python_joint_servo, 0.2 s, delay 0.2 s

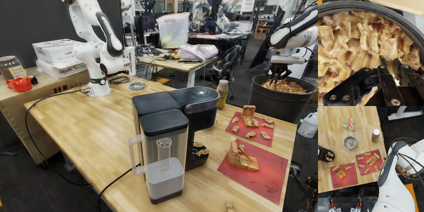R joints -40 42 -1 -83 -1 126 22, 547 -479 173, -1 -3 -100, 89 45 -2, 16. Camera 264 598 542, 69 -52 -50, -61 -79 -2
arm.servo_j([-0.692, 0.734, -0.024, -1.443, -0.012, 2.200, 0.386])
arm.gripper.move(0.016)

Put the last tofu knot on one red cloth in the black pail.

arm.servo_j([-0.699, 0.789, -0.013, -1.366, 0.015, 2.160, 0.344])
arm.gripper.move(0.048)
